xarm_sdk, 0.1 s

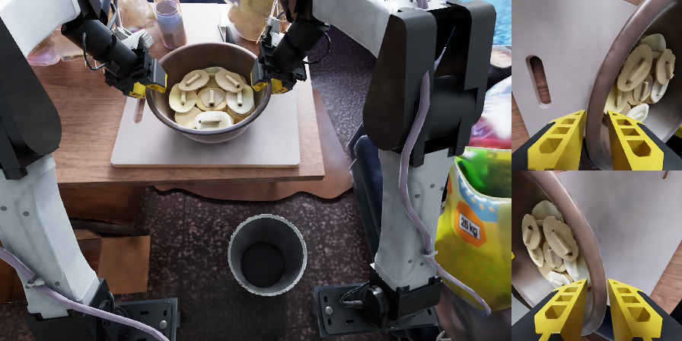R 456 -66 525, 8 40 -91, 3 -92 -40, 25. L 460 177 523, 8 -40 -91, -2 -91 40, 26. Camera 15 3 983, 45 -7 -89, -8 -100 4
right.set_servo_cartesian([456.3, -66.3, 525.0, -156.3, -4.9, -0.3])
right.set_gripper_position(230)
left.set_servo_cartesian([460.2, 176.8, 523.0, 156.1, -5.0, 0.8])
left.set_gripper_position(236)

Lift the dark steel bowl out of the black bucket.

right.set_servo_cartesian([456.9, -68.0, 525.9, -155.4, -5.5, 0.6])
right.set_gripper_position(467)
left.set_servo_cartesian([460.1, 173.5, 523.9, 154.9, -5.7, -0.1])
left.set_gripper_position(471)
